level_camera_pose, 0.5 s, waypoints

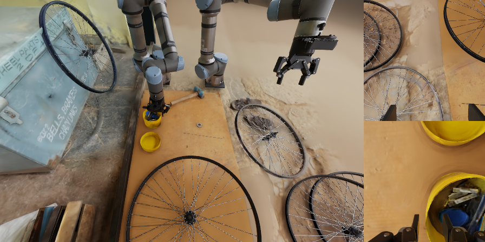R -120 730 571, 0 100 0, -100 0 5, 33. L 452 384 465, -1 88 -47, -100 1 5, 88. Camera 831, 2 81 58, 100 -3 0
R470683393500600500400500505033 L613596366499588453400501505088

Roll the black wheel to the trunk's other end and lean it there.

R454655399509598483401511509032
